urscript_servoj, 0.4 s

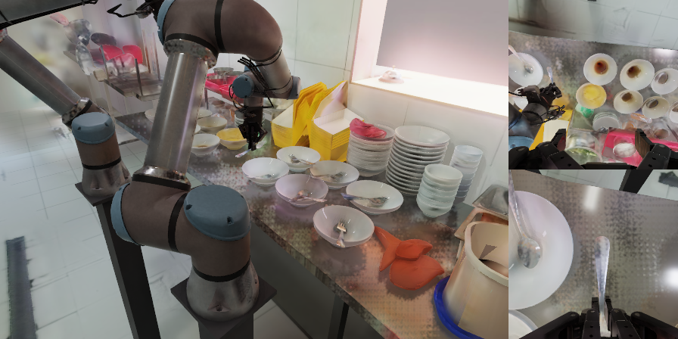R joints 119 -52 84 -120 -88 23, 527 157 81, -4 1 -100, -12 99 1, 10. L joints 73 -126 112 -103 -82 -16, 379 365 470, 48 0 -88, -3 100 -1, 88. Camera -281 -689 598, 61 63 -47, 72 -70 0
servoj([2.0841, -0.9034, 1.4599, -2.0864, -1.5409, 0.4042]) # right
rq_move(226) # right
servoj([1.2702, -2.1931, 1.9563, -1.8042, -1.4293, -0.2852]) # left
rq_move(0) # left

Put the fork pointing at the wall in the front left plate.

servoj([2.0308, -1.0312, 1.5434, -1.9799, -1.4820, 0.4943]) # right
rq_move(255) # right
